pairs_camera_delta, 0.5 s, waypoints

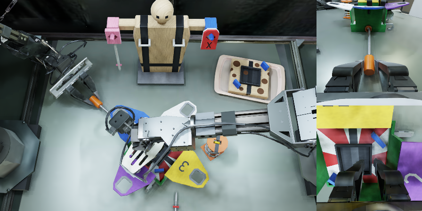R -23 142 777, -1 39 92, -64 71 -31, 15. L -198 -18 860, 71 70 8, -65 69 -32, 21. Camera 808, 0 -40 -92

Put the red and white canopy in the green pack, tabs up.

R: position x=+1 y=+4 z=+3 rotation rx=-0.1 ry=+0.5 rz=+0.0 grip=+1 | L: position x=+13 y=+10 z=-4 rotation rx=+0.0 ry=+0.2 rz=+0.5 grip=-21
